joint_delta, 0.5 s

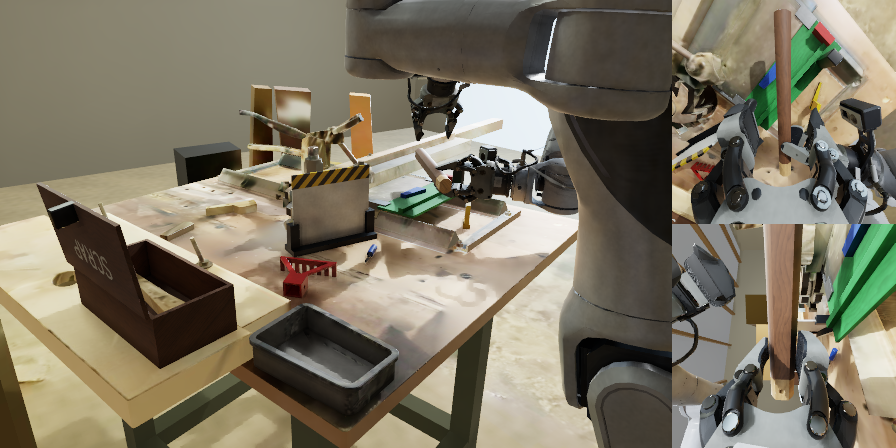R joints -175 47 122 -126 41 -41 -80, 387 -99 134, 91 42 0, 0 0 -100, 32. L joints -12 -88 -3 -80 -1 32 -65, 443 -151 209, 31 -32 -89, -71 -70 0, 55. Camera -155 789 427, 64 -67 -37, -73 -69 0

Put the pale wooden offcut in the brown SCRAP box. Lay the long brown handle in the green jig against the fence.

R500500500500500500500468 L533502519494514503535495
